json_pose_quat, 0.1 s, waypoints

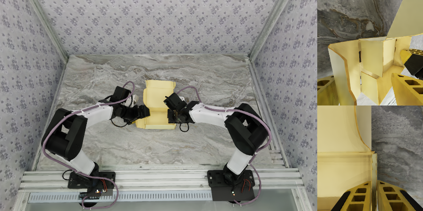R 292 -71 34, 41 13 -90, 3 -99 -13, 6. L 284 86 54, 16 -64 -75, 4 -76 65, 64. Camera -186 15 942, 52 -1 -86, -1 -100 0
{"right": {"position": [0.292, -0.071, 0.034], "rotation": [0.068, -0.975, -0.003, -0.209], "gripper": 0.006}, "left": {"position": [0.284, 0.086, 0.054], "rotation": [0.346, 0.935, 0.046, 0.071], "gripper": 0.064}}

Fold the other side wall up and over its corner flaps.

{"right": {"position": [0.294, -0.070, 0.034], "rotation": [0.025, -0.976, -0.009, -0.215], "gripper": 0.000}, "left": {"position": [0.284, 0.080, 0.069], "rotation": [0.403, 0.911, 0.046, 0.077]}}
